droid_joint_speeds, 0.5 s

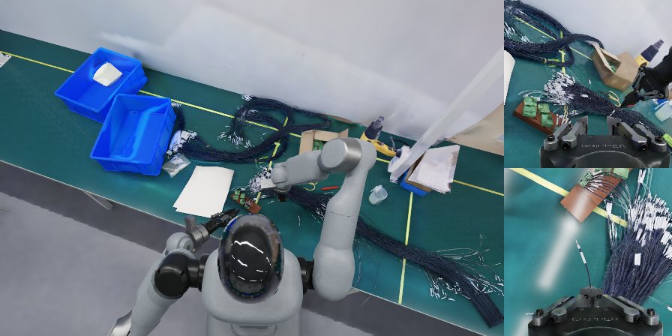R joints 57 83 -123 110 82 -28 -15, 397 -117 102, 9 -4 -100, 99 12 9, 1. L joints 116 -58 -37 -134 -55 29 12, 312 86 161, 64 -67 -38, -40 -71 58, 27. Camera -119 -12 1398, 46 2 -89, 3 -100 -1

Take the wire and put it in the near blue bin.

[0.15, -0.01, 0.11, 0.26, -0.61, 0.07, -0.13, 1.00, -0.51, 0.28, 0.38, 0.31, -0.65, 0.24, 0.04, 0.74]
